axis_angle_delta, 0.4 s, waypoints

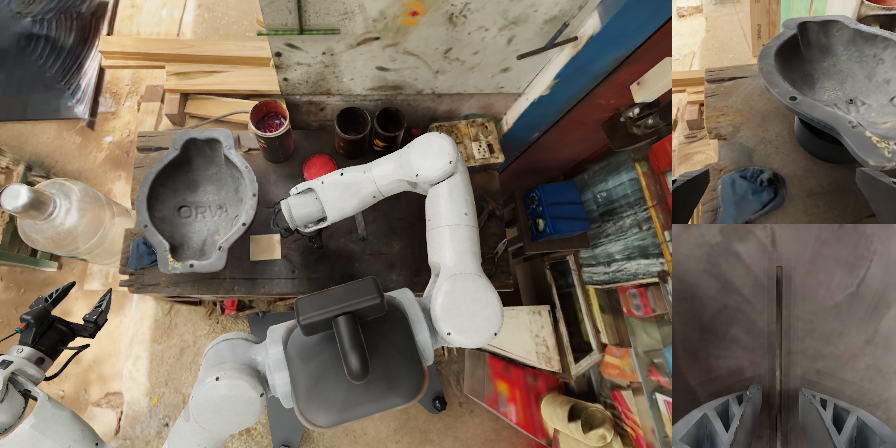R 314 5 16, 0 0 -100, 99 14 0, 19. L 248 512 278, 73 -39 -56, -47 -89 1, 80. Camera 42 12 1095, 25 -7 -97, -27 -96 0

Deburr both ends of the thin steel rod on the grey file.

right position: 0.0 0.0 -0.2; rotation: 0.25 0.84 0.47 0.2; gripper: 1.8
